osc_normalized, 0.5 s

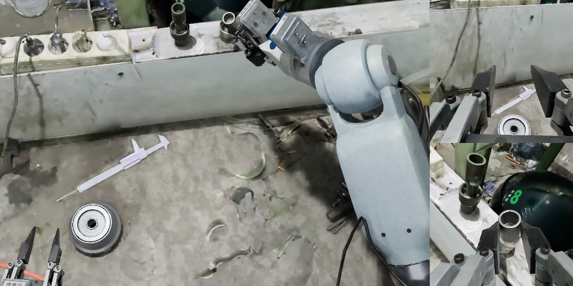R 635 -59 362, 73 39 -56, 63 -71 32, 21. L 349 299 289, 94 -26 -21, -27 -96 1, 36. Camera 111 70 1201, 35 -7 -93, -19 -98 0

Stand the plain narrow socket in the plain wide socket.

[0.079, -0.005, -0.010, 0.263, 0.074, -0.132, 1.00, 0.000, 0.000, 0.000, 0.000, 0.000, 0.000, 0.27]
